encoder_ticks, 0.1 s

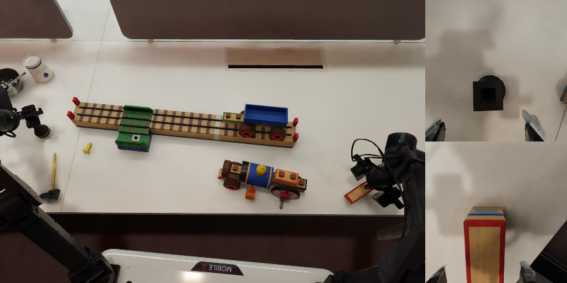R joints -19 94 67 -55 3 34, 293 -418 69, 8 -11 -99, -81 -59 0, 51. L joints 42 114 101 -45 10 15, 400 617 120, 45 20 -87, 41 -91 0, 63. Camera 15 5 878, 43 4 -90, 8 -100 0
1832,3112,2809,1419,2088,2439,51,2525,3349,3198,1531,2163,2215,63

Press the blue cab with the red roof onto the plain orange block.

1829,3134,2782,1467,2087,2437,52,2525,3349,3198,1531,2163,2215,64
